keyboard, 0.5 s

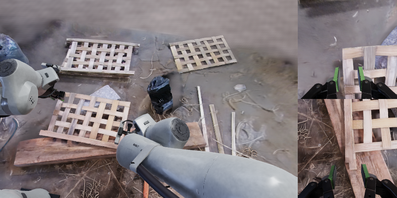R -80 834 217, -50 86 8, 18 1 98, 54. L -430 846 454, 4 97 22, 98 0 -19, 39. Camera 950, 0 88 47, 100 0 0

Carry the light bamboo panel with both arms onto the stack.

R> a9 f23 w6 q1 x1 L> a1 f23 w5
